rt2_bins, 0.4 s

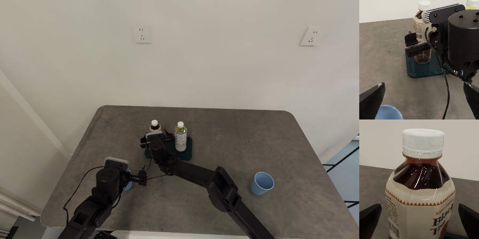R 505 184 135, 96 24 -17, 24 -97 0, 87. L 268 237 217, 87 -17 -47, -19 -98 0, 88. Camera -57 40 840, 68 2 -73, 4 -100 0

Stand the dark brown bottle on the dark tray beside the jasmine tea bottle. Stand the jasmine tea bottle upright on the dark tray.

0 122 126 130 128 128 128 0 128 128 128 128 128 128 0
